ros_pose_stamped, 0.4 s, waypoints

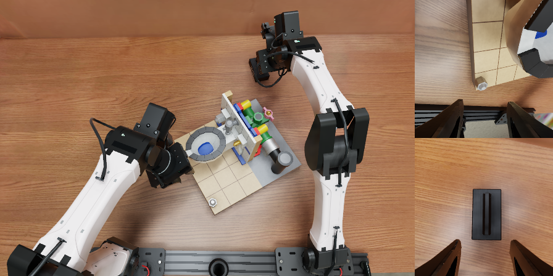R 579 -155 104, 48 13 -87, 24 -97 -1, 49. L 207 91 160, -3 -43 -90, 45 -81 37, 41. Camera 25 33 888, 36 0 -93, 0 -100 0
right_pose: {position: {x: 0.5787, y: -0.1549, z: 0.1040}, orientation: {x: -0.959, y: -0.117, z: -0.254, w: 0.036}}
right_gripper: {position: 0.0486}
left_pose: {position: {x: 0.2067, y: 0.0907, z: 0.1595}, orientation: {x: 0.950, y: 0.221, z: -0.067, w: 0.210}}
left_gripper: {position: 0.0410}

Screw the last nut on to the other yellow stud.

right_pose: {position: {x: 0.5807, y: -0.1533, z: 0.1030}, orientation: {x: -0.959, y: -0.119, z: -0.255, w: 0.033}}
right_gripper: {position: 0.0479}
left_pose: {position: {x: 0.1729, y: 0.0777, z: 0.1194}, orientation: {x: 0.840, y: 0.440, z: -0.223, w: 0.227}}
left_gripper: {position: 0.0420}
